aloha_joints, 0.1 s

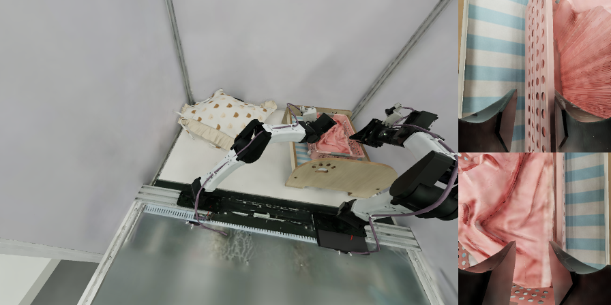R joints -28 78 60 -25 -36 -2, 355 -383 201, 80 24 -55, 2 -93 -37, 36. L joints -59 138 122 -21 -38 -52, 402 -193 146, 85 -22 -48, -1 -92 40, 36. Camera -241 126 734, 61 10 -79, 16 -99 0
[-1.026, 2.406, 2.128, -0.364, -0.663, -0.905, 0.43, -0.484, 1.361, 1.049, -0.431, -0.623, -0.039, 0.43]

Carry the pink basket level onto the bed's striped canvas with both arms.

[-1.026, 2.406, 2.128, -0.364, -0.663, -0.905, 0.43, -0.487, 1.366, 1.056, -0.443, -0.624, -0.050, 0.43]
